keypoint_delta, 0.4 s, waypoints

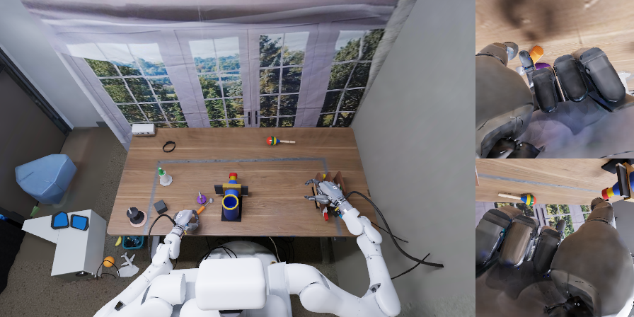R 318 1226 566, -66 71 23, -14 19 -97, 50, tips -50 -139 228, -47 -201 228, -17 -149 123, 4 -150 118, 19 -160 112. L -240 1403 487, 32 93 16, -40 -1 91, 4, tips -61 153 218, -62 165 219, -35 144 125, -13 145 122, 3 153 113. Camera 1442, -2 85 53, 100 2 0

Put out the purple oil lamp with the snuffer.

R500500500499500496501499505t499501500i500500500l500500500 L479495521465492559532491516t490483506i492518505m500500500
